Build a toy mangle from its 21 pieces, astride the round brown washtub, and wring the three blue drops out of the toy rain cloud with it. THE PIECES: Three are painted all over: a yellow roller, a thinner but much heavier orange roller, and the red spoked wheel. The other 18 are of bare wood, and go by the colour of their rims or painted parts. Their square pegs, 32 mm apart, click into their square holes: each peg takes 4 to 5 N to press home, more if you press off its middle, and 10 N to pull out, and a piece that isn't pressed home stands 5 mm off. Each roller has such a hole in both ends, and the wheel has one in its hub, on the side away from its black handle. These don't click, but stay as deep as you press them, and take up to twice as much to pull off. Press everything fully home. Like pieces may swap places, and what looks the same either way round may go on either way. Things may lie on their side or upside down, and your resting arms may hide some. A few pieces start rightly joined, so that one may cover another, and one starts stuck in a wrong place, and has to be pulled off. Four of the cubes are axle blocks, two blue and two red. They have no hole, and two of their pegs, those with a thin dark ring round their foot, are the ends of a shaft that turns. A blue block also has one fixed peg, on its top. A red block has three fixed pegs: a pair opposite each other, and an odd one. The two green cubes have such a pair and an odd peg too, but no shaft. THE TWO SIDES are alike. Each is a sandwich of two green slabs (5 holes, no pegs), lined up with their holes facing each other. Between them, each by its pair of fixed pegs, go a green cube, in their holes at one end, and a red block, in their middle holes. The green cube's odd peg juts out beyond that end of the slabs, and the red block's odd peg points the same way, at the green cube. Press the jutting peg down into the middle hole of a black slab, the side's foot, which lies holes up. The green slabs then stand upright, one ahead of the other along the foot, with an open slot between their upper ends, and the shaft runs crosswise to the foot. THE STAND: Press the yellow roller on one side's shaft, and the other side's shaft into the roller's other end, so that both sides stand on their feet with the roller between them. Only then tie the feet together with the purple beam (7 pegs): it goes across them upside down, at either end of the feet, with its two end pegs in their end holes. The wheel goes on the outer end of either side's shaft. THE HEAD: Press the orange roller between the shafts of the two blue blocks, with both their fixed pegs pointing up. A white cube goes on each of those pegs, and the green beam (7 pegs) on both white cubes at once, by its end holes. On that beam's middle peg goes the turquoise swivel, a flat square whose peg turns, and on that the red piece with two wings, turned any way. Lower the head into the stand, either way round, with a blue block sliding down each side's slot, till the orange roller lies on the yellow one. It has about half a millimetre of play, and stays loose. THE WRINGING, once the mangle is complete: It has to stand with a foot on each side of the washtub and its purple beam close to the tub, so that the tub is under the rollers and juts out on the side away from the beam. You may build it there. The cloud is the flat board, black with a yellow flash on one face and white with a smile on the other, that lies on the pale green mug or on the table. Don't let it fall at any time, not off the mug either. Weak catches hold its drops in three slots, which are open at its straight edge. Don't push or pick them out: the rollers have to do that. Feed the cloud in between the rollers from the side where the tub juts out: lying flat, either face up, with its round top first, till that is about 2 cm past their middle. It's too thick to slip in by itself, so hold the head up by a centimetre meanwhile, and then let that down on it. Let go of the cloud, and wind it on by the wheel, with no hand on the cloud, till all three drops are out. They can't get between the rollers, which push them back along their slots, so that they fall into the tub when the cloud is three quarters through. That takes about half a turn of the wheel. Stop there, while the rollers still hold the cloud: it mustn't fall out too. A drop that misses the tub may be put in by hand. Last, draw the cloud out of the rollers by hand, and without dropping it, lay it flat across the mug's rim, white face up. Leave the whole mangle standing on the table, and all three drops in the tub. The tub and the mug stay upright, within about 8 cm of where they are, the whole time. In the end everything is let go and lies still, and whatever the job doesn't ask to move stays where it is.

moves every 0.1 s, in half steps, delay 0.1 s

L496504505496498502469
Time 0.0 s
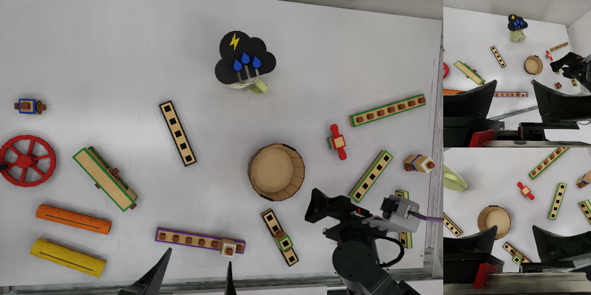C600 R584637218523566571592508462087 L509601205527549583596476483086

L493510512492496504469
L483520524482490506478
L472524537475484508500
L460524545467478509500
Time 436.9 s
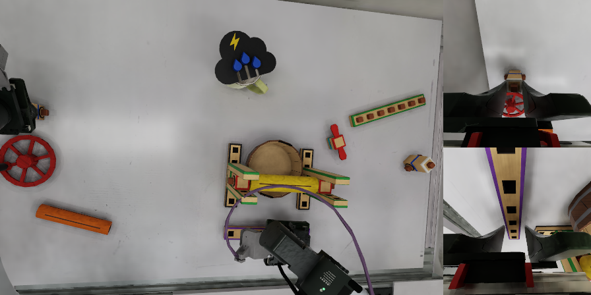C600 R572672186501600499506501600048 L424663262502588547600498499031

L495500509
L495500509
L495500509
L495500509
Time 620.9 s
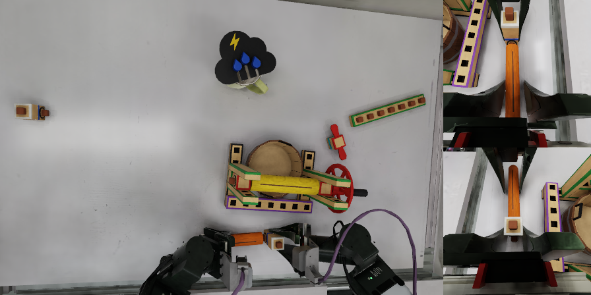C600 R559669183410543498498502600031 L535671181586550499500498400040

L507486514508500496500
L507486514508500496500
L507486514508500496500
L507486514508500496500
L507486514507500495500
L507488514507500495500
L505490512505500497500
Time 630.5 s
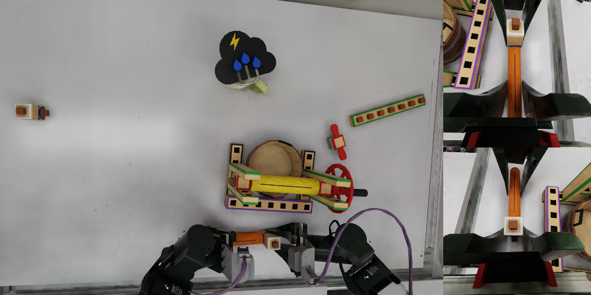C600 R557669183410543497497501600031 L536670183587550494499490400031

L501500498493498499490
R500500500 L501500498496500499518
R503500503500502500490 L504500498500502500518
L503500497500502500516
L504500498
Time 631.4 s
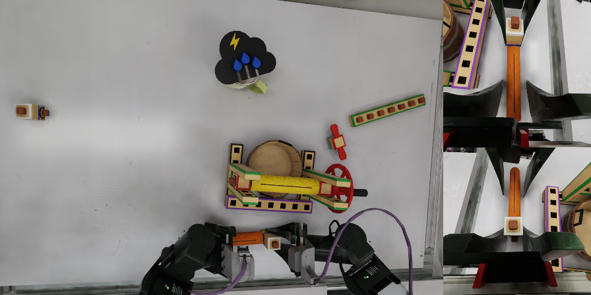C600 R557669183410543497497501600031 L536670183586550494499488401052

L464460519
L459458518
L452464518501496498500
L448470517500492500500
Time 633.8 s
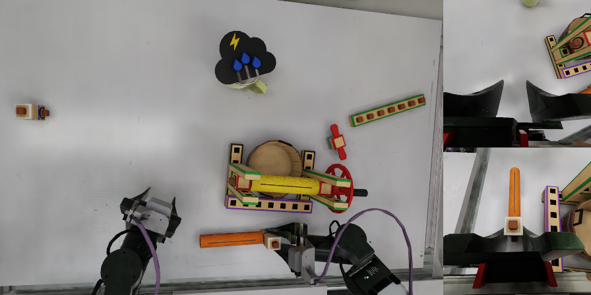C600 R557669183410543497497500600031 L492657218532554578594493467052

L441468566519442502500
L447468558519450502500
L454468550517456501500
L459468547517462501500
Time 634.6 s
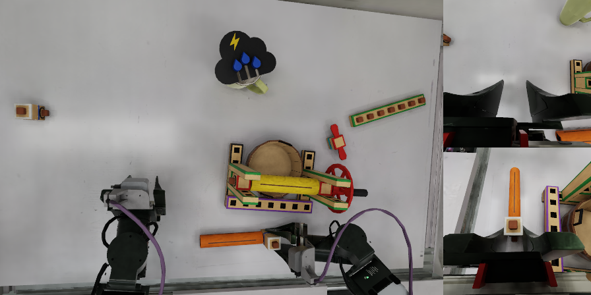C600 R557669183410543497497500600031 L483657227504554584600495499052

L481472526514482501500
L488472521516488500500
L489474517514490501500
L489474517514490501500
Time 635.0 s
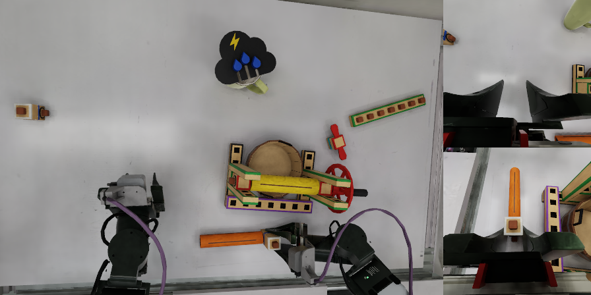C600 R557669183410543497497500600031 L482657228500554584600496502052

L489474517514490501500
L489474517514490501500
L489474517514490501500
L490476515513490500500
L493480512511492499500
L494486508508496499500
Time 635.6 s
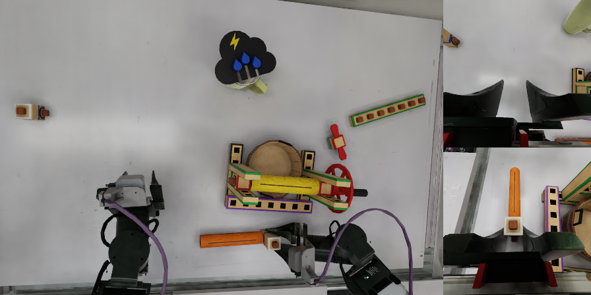C600 R557669183410543497497500600031 L481655229498551586600496505052

L496492505
L496494502
hold
hold
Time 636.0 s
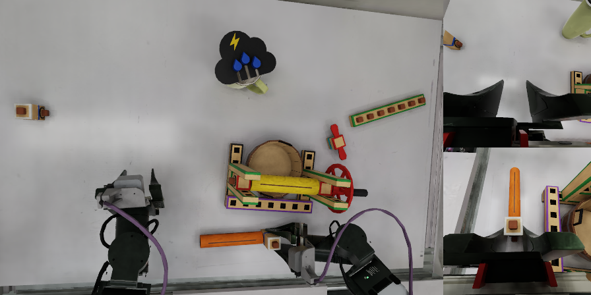C600 R557669183410543497497500600031 L481654230497549587600496506052

hold
hold
L483502512500482500500
L464504528499466502500
L449506541499450502500
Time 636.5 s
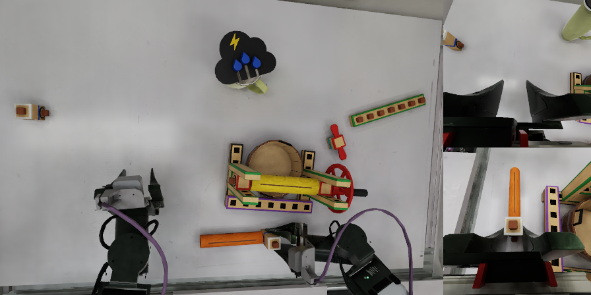C600 R557669183410543497497500600031 L480653231495548588600496508052

L438502550499442502500
L440498544500444500500
L442500536500448500500
L448508522496454502500
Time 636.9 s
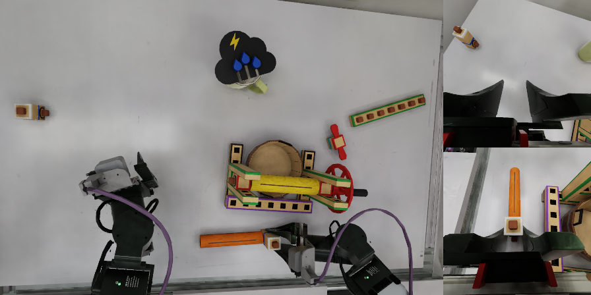C600 R557669183410543497497500600031 L473653238474547585595496531052

L452514515493458502500
L446516518493454502500
L438516525493446502500
L429518530492440504500
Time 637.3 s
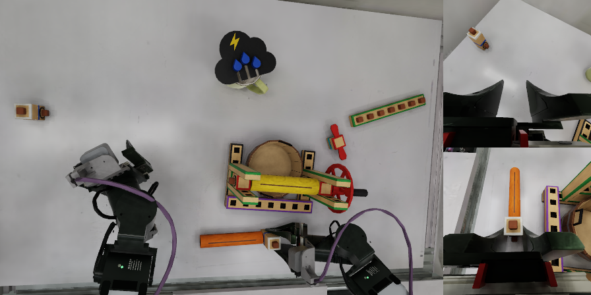C600 R557669183410543497497500600031 L468652243459546579587495549052

L422520526490436502500
L414522517489432504500
L411524510489432504500
L414526504486434504500
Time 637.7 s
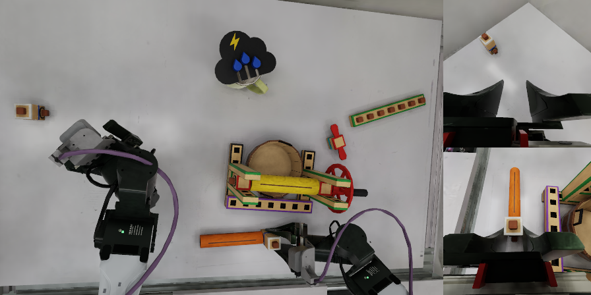C600 R557669183410543497497500600031 L460652252440546566571493570052

L417528497486436504500
L422530491485440506500
L426530486483442504500
L430530481482446506500
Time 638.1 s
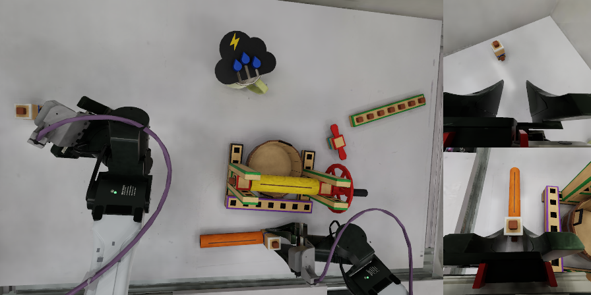C600 R557669183410543497497500600031 L452653258426547548550492586052

L431528477482450506500
L434528470481454508500
L437526466479456506500
L441526467479458506500
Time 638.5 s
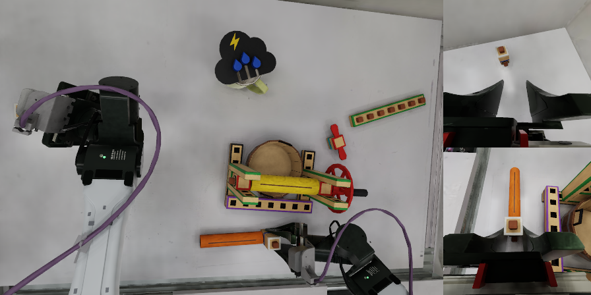C600 R557669183410543497497500600031 L445655262418548531531491595052

L443524466479458506500
L444526462478460508500
L446526458477462509500
L449524455475468508500
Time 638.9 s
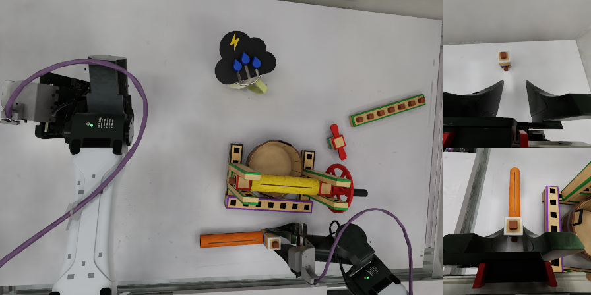C600 R557669183410543497497500600031 L439656264415549517514490598052

L453522454475472508500
L458518453477478509500
L460516457478484508500
L462516458478490508500
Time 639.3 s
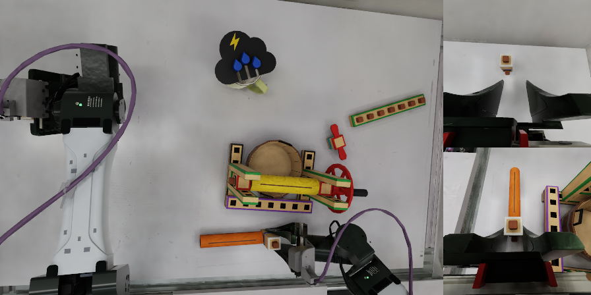C600 R557669183410543497497500600031 L435659264414550507504491600052

L462516464480494509500
L465516466480494509500
L468518466480496509500
L471520466478496508500
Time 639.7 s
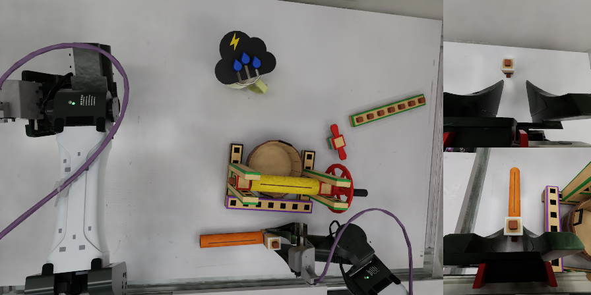C600 R557669183410543497497500600031 L433659264414550505501491600052

L474520466478496508500
L475520464477496509500
L477520465477498509500
L477520465477498509500
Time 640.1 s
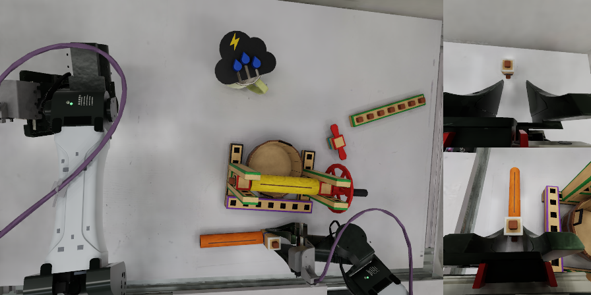C600 R557669183410543497497500600031 L432659264413550505501491600052

L478520464475498508500
L478520464475498508500
L478518464475496508500
L478518464475496508500
L478518464476496507500
L478516464478496508500
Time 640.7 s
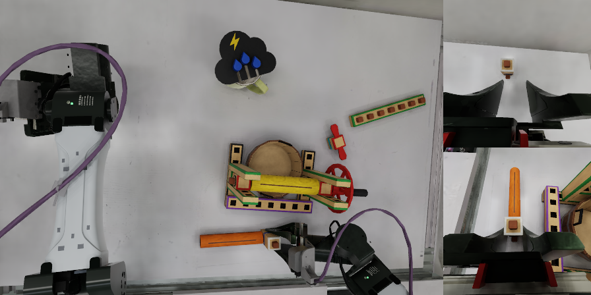C600 R557669183410543497497500600031 L432659264413550505501491600052

L478514464478496508500
L478514464478496508500
L478514464478496508500
L478514464478496508500
L478514464478496508500
L478514464478496508500
L481514466478498508500
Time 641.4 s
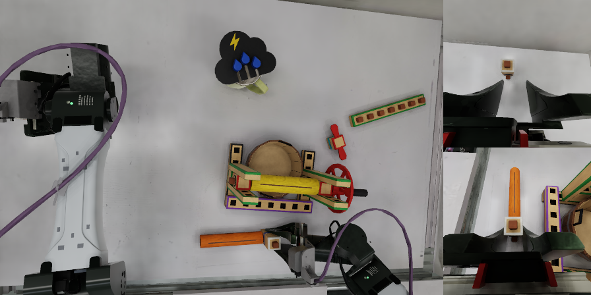C600 R557669183410543497497500600031 L432659263413549505501491600052

L487514471481498505500
L495512481485500503500
L499508486490502502500
L500504490493502502500
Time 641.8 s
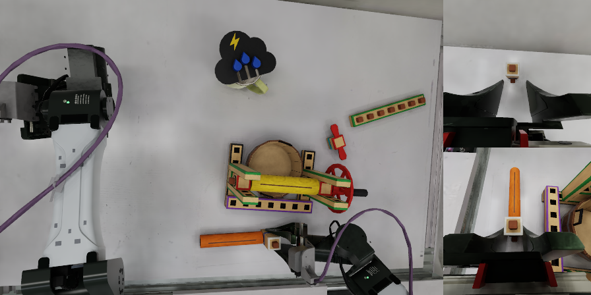C600 R557669183410543497497500600031 L429661261412547501499497600052

L501502493494502501500
L501498496
L501496496
L501496498
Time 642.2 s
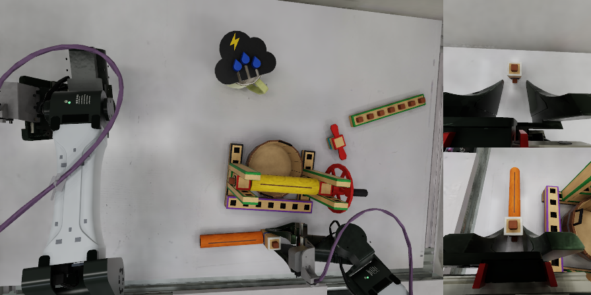C600 R557669183410543497497500600031 L429662260412547500500500600052

L503496497
L501496498
L500496497
L500496497
L501496498
L501496498
L500496497
L500498497
L497500497
L490506497
L484512497
L478516498499500502500
L477516502
L479516504
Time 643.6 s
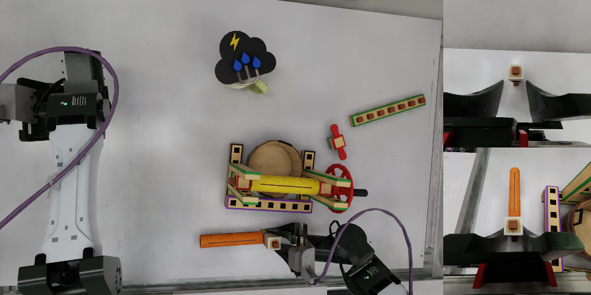C600 R557669183410543497497500600031 L427664259412547499499501600052

L482520503
L487518503
L489516504
L489516504
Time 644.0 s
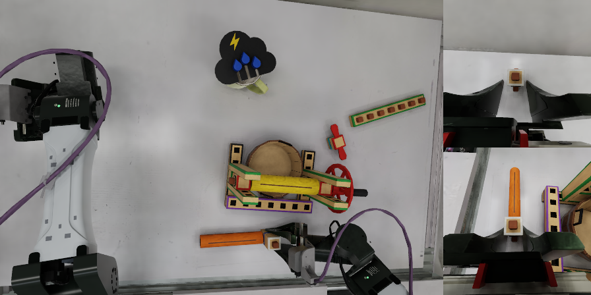C600 R557669183410543497497500600031 L424666259412547499499500600052

L489520501
L488520498
L490520500
L494516501
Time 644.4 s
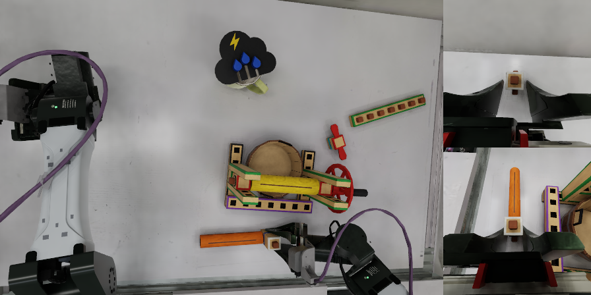C600 R557669183410543497497500600031 L422667259411546499499500600052

L496514502
L500512500
L500512500
L501510498
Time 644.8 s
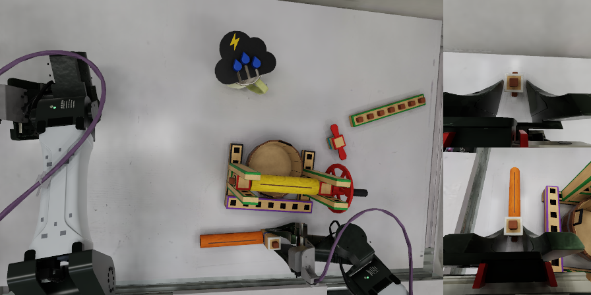C600 R557669183410543497497500600031 L422668259411546500499500600052

L500510497
L500510497
L500510497
L501508498
L501508498
L501508498
L501508498
L501508498
L501508498
L501508498
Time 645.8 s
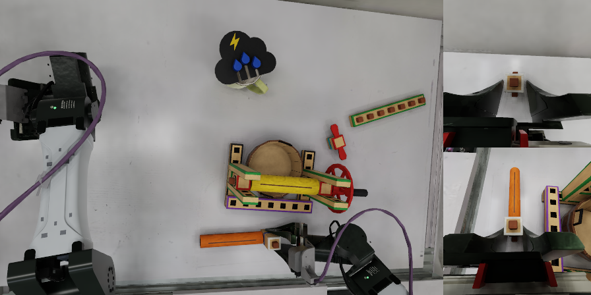C600 R557669183410543497497500600031 L422668259411546499500500600052

L500506500
L500504500
L502504501
L502504501
L500504500
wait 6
L500504500500500500467
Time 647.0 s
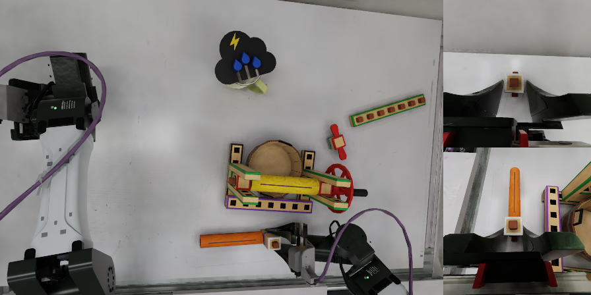C600 R557669183410543497497500600031 L421669259411546500500501600052

L503504500500500500467
L503502500500500500476
L503502500500500500489
L503502500500500500489
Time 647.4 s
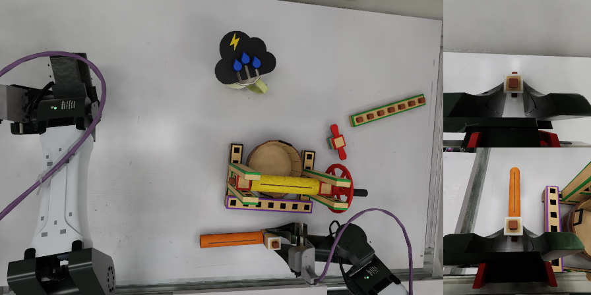C600 R557669183410543497497500600031 L421669259411546500500501600031

L503502500500500500489
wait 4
L507490498
L514478499
L521472496500506500490
L528466497500514500490
L534462497500522500490
L538458498501530498490
L542454506503534497490
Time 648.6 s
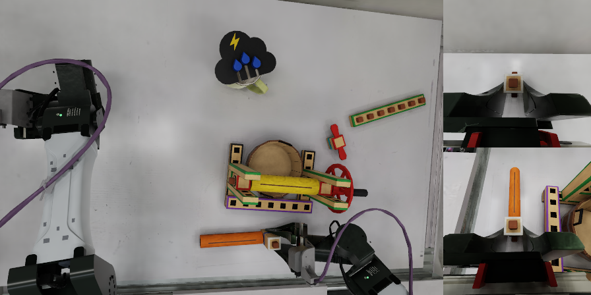C600 R557669183410543497497501600031 L423669256411545502504503600031

L546450517509538495490
L551448523512542495490
L552444527515544494490
L557442531518546494490
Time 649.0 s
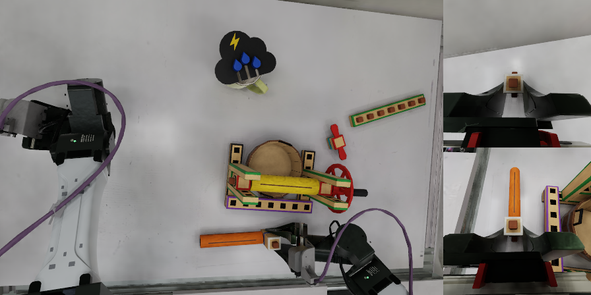C600 R557669183410543497497501600031 L428668251412546512518509598031

L557440534519548495490
L563442531519554495490
L565444528518558494490
L571444527519562492490
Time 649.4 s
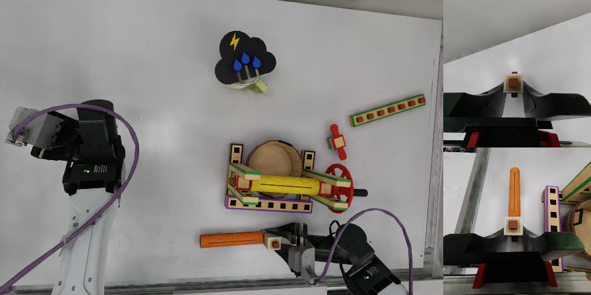C600 R557669183410543497497501600031 L435667248417548529537510592031

L575442528521566494490
L579444526521568494490
L582444523521570494490
L583444522522572492490
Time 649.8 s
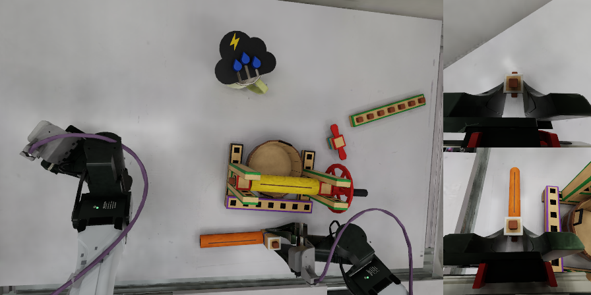C600 R557669183410543497497501600031 L443667244428551548560509580031

L584446520522574492490
L584446517524574493490
L584446517522574495490
L585448513522574495490
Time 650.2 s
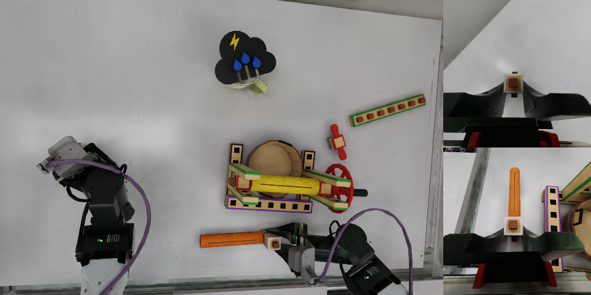C600 R557669183410543497497501600031 L451666238446553566580507560031

L586446511522574495490
L586446506522574495490
L583446503521576494490
L578448499521572494490
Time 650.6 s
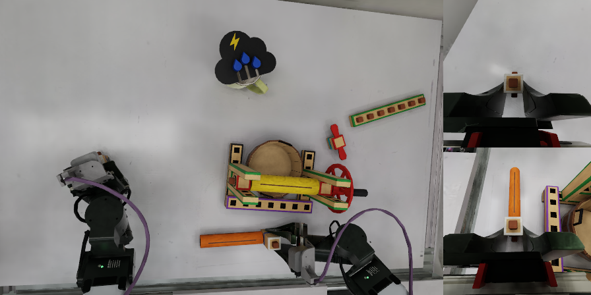C600 R557669183410543497497501600031 L460667233469555578594505534031

L570450500521568494490
L564452504522558495490
L559452507522552495490
L551452511522546495490
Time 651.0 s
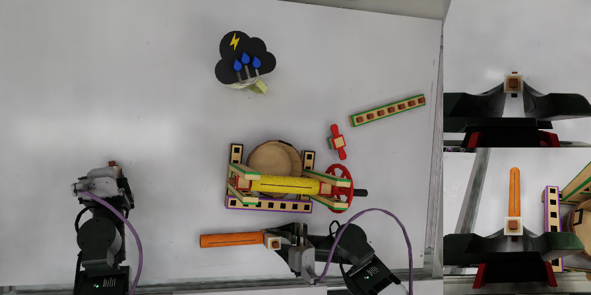C600 R557669183410543497497501600031 L466667228490555583599503511031

L544450513522540495490
L540450515522536495490
L540452512521534496490
L540452512521534496490
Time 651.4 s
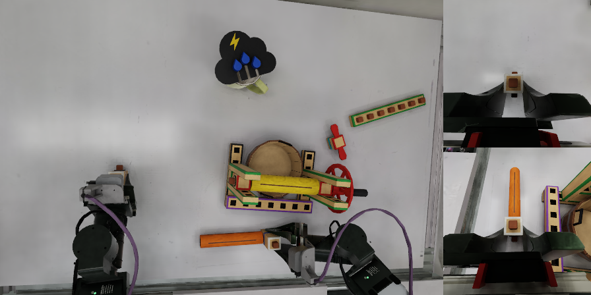C600 R557669183410543497497501600031 L469666226501555583600501498031

L533454514519528495490
L526456519519520495490
L519458524518512497490
L518458522518510497490
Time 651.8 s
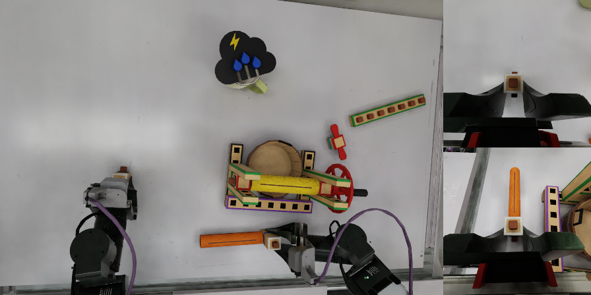C600 R557669183410543497497501600031 L471666226507554584600501492031

L518458522518510497490
L518458522518512497490
L518458522518510497490
L518458522518512497490
L518458522518512497490
L518458522518510497490
L518458522518510497490
L518458522518510497490
L518458522518512497490
L518458522518512497490
L518460522517510496490
L516462521515510497490
L516462521515510497490
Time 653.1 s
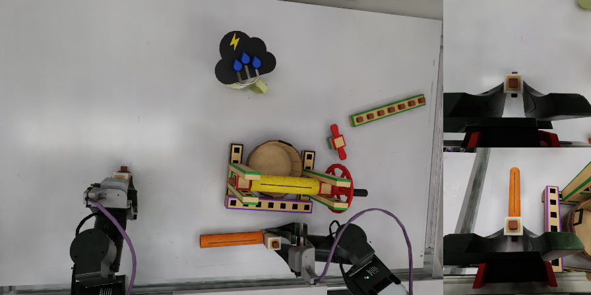C600 R557669183410543497497501600031 L471665226507553584600501491031

L516462521515510497490
L516462521515510497490
L516462521515510497490
L515464520515508497490
L510470519513506497490
L507480514508504499490
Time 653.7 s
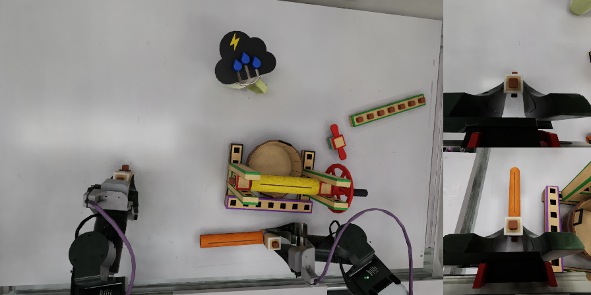C600 R557669183410543497497501600031 L473663227510550586599500489031

L504486511506504499490
L504488508
L504490508
L501490508
